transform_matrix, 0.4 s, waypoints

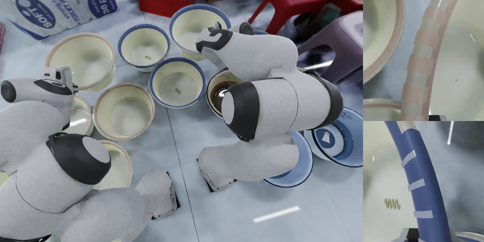R 561 -393 264, 52 3 -85, -85 -4 -52, 8. L 608 356 275, 45 -23 -86, 77 -39 51, 8. Camera 75 -2 926, 26 -10 -96, -38 -93 0
right matrix: 0.050 -0.854 0.518 0.561 -0.999 -0.043 0.026 -0.393 0.000 -0.519 -0.855 0.264; gripper: 0.008
left matrix: 0.455 0.765 0.455 0.608 0.890 -0.391 -0.233 0.356 0.000 0.511 -0.860 0.275; gripper: 0.008

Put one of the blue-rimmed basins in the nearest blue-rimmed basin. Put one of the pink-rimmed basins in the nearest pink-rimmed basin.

right matrix: 0.377 -0.799 0.469 0.453 -0.926 -0.324 0.192 -0.297 -0.002 -0.507 -0.862 0.268; gripper: 0.000
left matrix: 0.770 0.554 0.316 0.451 0.638 -0.664 -0.390 0.341 -0.006 0.502 -0.865 0.279; gripper: 0.000
